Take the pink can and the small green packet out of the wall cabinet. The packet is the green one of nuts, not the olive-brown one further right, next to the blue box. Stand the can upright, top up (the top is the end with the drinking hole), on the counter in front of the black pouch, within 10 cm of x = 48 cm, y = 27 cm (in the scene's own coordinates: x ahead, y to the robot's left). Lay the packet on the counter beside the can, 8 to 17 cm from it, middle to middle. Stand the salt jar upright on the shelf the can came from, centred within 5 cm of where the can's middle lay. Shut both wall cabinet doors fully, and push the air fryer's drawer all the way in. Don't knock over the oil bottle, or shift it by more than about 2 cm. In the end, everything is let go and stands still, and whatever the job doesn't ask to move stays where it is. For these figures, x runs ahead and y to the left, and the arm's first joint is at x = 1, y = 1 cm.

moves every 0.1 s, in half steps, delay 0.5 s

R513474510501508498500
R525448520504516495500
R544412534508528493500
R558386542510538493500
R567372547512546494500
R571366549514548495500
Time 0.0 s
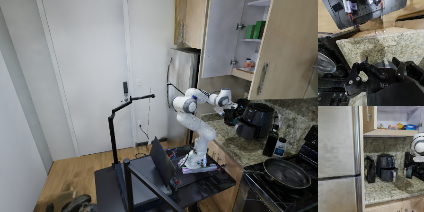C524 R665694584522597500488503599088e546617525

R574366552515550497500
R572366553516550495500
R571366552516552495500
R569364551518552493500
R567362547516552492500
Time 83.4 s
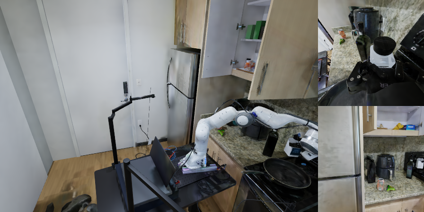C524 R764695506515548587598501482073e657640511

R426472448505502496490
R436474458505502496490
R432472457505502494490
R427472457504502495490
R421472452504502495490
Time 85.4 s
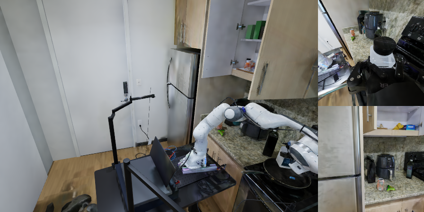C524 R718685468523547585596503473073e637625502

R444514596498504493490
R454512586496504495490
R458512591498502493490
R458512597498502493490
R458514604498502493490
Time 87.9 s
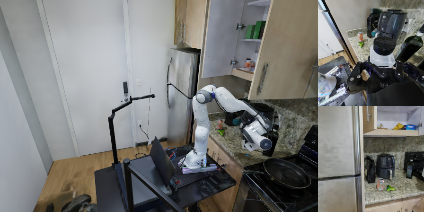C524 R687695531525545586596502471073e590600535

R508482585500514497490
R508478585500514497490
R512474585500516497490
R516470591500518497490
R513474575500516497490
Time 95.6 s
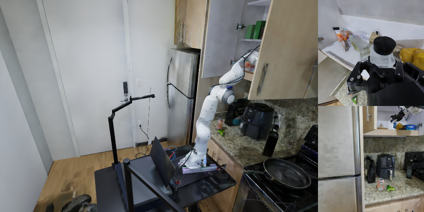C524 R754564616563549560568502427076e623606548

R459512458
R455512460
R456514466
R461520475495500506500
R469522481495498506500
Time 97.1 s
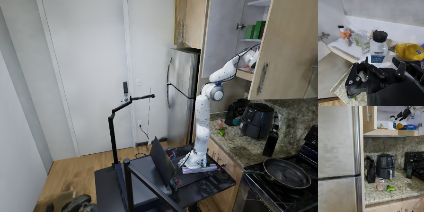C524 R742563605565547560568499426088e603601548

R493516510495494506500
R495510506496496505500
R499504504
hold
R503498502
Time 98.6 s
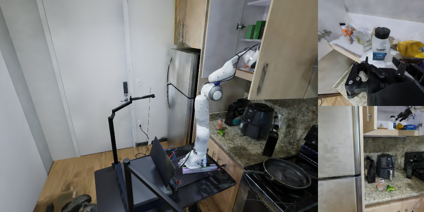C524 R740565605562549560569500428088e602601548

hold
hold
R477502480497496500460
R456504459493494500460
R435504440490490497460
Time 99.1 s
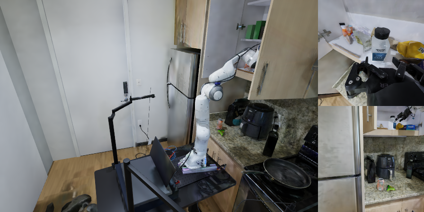C524 R741565605563550560569500428088e602601548

R419504432488488493460
R409510432486488489460
R406518432484490488460
R422520450489492489460
R421524449488492486460
R420530446487492485470
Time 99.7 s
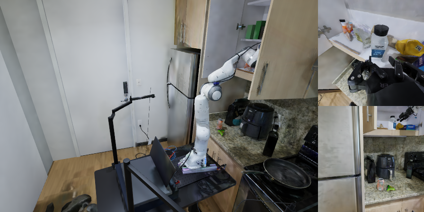C524 R737565600561552559571497430062e600601547

R414532438485492483478
R426528448488494486487
R422530447489496484500
R419532448488496483500
R414536438485496481500
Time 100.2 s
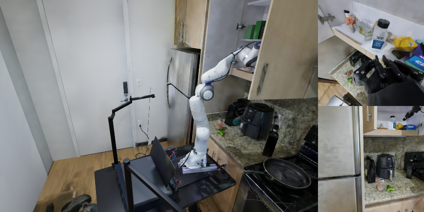C524 R725565590562555556573484434017e587601548

R426532448488498483500
R426534445489498481500
R424538441486500482500
R421540432484502478500
R436534443487502480500e409546503
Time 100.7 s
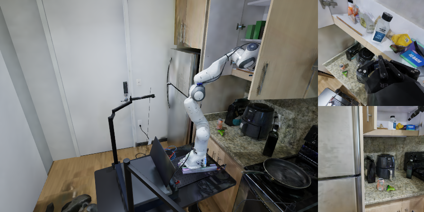C524 R713569580566556551573471438000e573603550

R434536439486504479500e406552504
R432540437484504478500
R429542432483504477500
R440536444487504480500
R437538444487504480500
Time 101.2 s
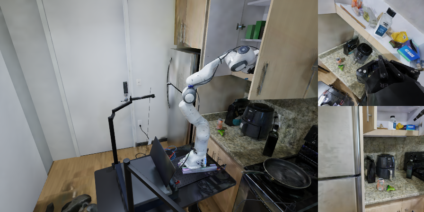C524 R701572572570555546570459442000e559608552

R435540440487504480500
R431544432486506479500
R444538442489506481500
R441540439487506480500
R438542437486508482500
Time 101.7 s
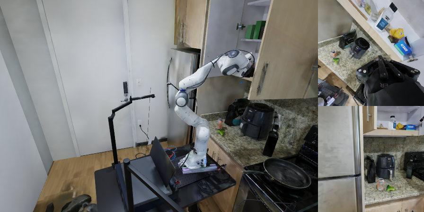C524 R689577562575553538565447445000e546616554

R434546429485508481500
R445538440488508483500
R442540440491508483500
R440544436489508484500
R437548428488510483500
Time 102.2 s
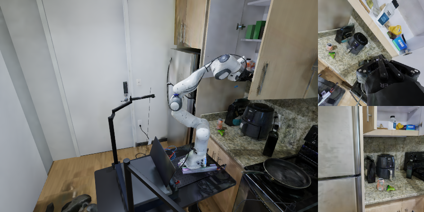C524 R678581554580551531559438448000e536626556

R447542441489508484500
R445542440491508485500
R444546439491510485500
R439550428488512486500
R451544442490508487500
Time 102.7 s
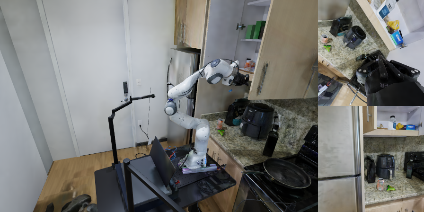C524 R668587544585548523553431450000e528636560

R451546439491510488500
R450546437491512488500
R447550424491514488500
R456544439493510490500
R475538430489508489500e497544530
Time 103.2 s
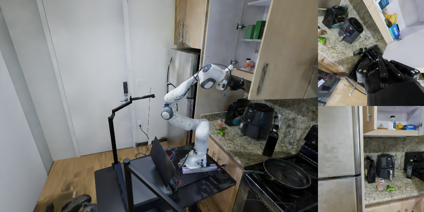C524 R657592533588545513545425451000e523647564

R493532421483504489500e501524521
R505528415480504490500
R527522410476498492500
R544518410473492492500
R551514421476488494500
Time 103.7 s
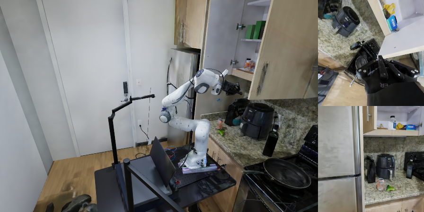C524 R648597522591542502538421451000e521656569

R574512441477486497500
R592508460477484497500e507436442
R585506475482486497500e508446453
R588508494484488498500
R590506514485490496500
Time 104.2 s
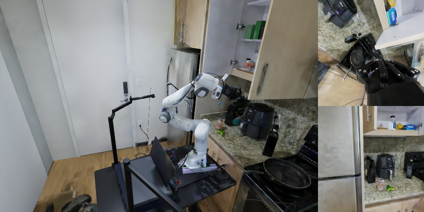C524 R648599509592539494534415461000e522656571

R572504538489490494500
R554506554493490492500
R530506563496490492500
R514504567500492490500
R505504572501492488500
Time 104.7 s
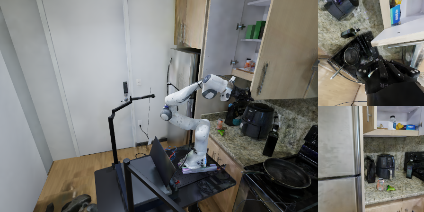C524 R660600503592540494537411473000e523647565

R499506580504492488500
R501508594504490485500
R502510602504490485500
R503512608502488484500
R510512609502488484500
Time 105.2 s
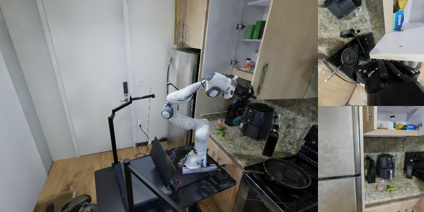C524 R668600511591541494539410480000e525645564

R517512606502486484500
R522512606502486484500
R519512580505488486500
R525510575505490486500
R531508574505490486500
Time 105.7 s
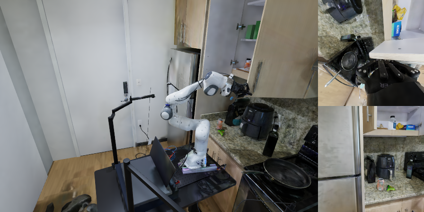C524 R668599528592538496537408484000e523650567

R538506582504488485500
R532508567504490488500
R539508568504490488500
R547506567504490488500
R555504573504488488500
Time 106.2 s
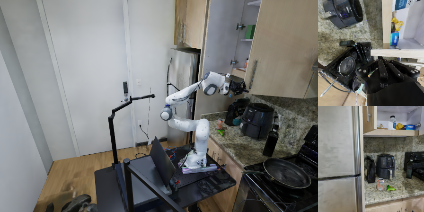C524 R672600545594534499534407489000e521654567

R549504558506490489500
R553504559506490489500
R559500561506490489500e518444473
R566498566506488489500e525434474
R556498556506490492500
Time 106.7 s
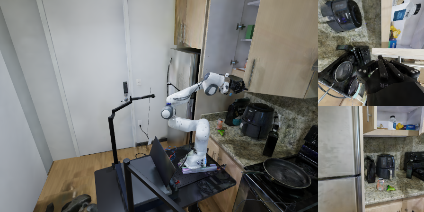C524 R678600559596530501530405493000e522653567

R561496555506488492500
R567492554506490489500
R576492559506490489500
R565492547505490491500
R571492545505490491500
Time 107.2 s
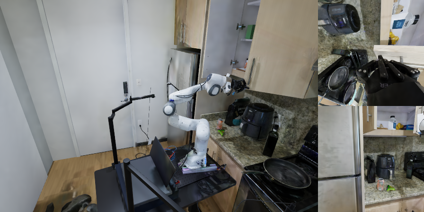C524 R687601571597526504526403497000e525646567

R575490543505490491500
R584490545504490488500
R572492535503492490500
R577490531503492490500
R583488526500492490500
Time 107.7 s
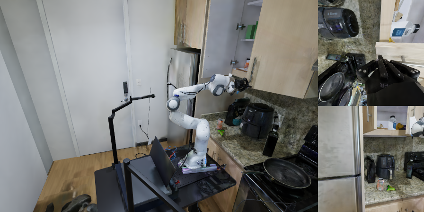C524 R697601581597523508523403500000e531635566

R590486527499494489500
R578486517500496490500
R579488513500498490500
R574486509499500492500
R567486508499500492500
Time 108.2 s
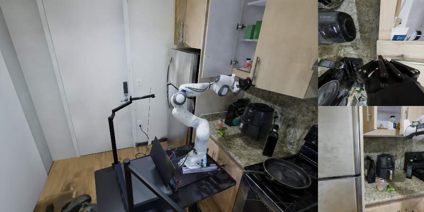C524 R710602590597519512519402501000e542624565

R559484505499500492500
R552484502499502492500
R542484497499502492500
R529486492499502492500
R523486490498502493500
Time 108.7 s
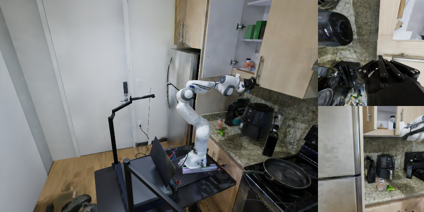C524 R723602597597518516517402502000e554614565

R519486489498502493500
R520486487496502492500
R520488487496504492500
R521488486496504492500
R521488486498504493500
